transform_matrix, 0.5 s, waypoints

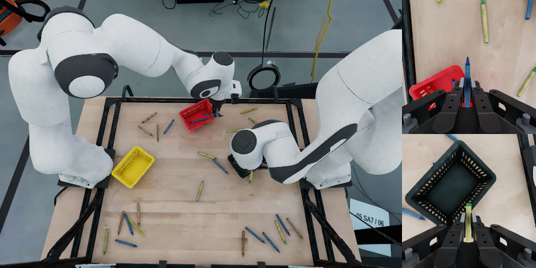R -22 -191 121, 10 -26 -96, -28 -93 22, 7. L 230 -48 108, -4 4 -100, -100 -6 4, 8. Camera -312 4 1016, 44 1 -90, 1 -100 -1
right matrix: 0.955 -0.278 0.100 -0.022 -0.245 -0.934 -0.260 -0.191 0.166 0.224 -0.960 0.121; gripper: 0.007
left matrix: 0.056 -0.998 -0.038 0.230 -0.998 -0.058 0.039 -0.048 -0.041 0.035 -0.999 0.108; gripper: 0.008

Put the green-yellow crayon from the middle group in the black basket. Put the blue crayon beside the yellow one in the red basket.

right matrix: 0.847 -0.499 0.181 0.035 -0.408 -0.830 -0.381 -0.181 0.341 0.249 -0.906 0.085; gripper: 0.000
left matrix: 0.038 -0.997 -0.069 0.257 -0.993 -0.045 0.110 0.019 -0.113 0.065 -0.992 0.081; gripper: 0.000
